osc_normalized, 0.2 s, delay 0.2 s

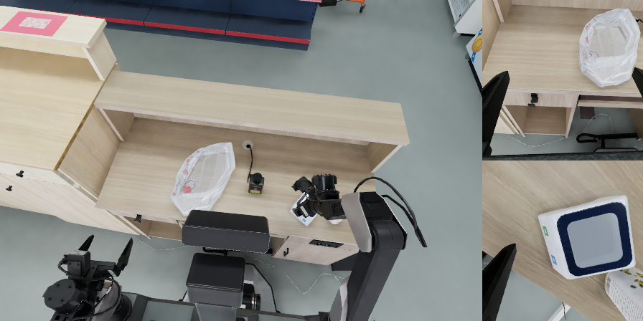R 369 -269 128, 43 14 -89, 60 -78 17, 106. L 137 336 294, 96 -2 -26, -1 -100 5, 106. Camera 9 -28 1030, 50 2 -87, 7 -100 2

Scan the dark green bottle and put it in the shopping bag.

[0.032, 0.142, 0.019, 0.060, -0.103, -0.131, -1.00, 0.000, 0.000, 0.000, 0.000, 0.000, 0.000, -1.00]
